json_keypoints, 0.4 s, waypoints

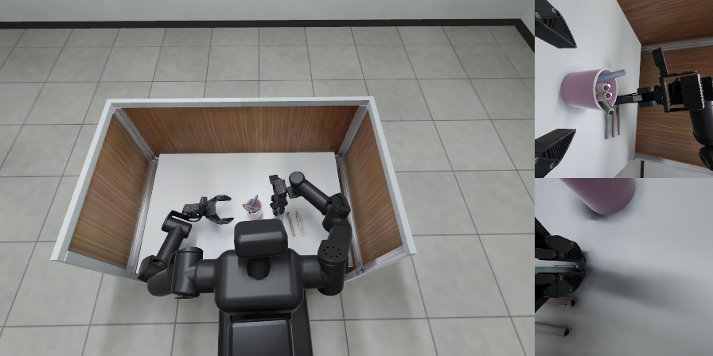R 388 -100 19, -15 1 -99, 21 -98 -5, 16. L 386 132 96, 16 -94 -31, -99 -17 0, 108. Camera -116 -19 1400, 46 -1 -89, -2 -100 0
{"right": {"points": [406.3, -101.9, 137.9, 384.4, -82.5, 20.1, 392.1, -117.8, 18.4]}, "left": {"points": [366.1, 244.8, 132.9, 323.0, 121.3, 96.2, 448.6, 143.3, 96.3]}}

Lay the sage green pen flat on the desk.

{"right": {"points": [407.0, -102.8, 138.5, 386.8, -91.7, 20.3, 391.1, -111.2, 19.5]}, "left": {"points": [363.8, 249.6, 137.1, 320.8, 126.2, 100.0, 446.4, 148.3, 99.9]}}
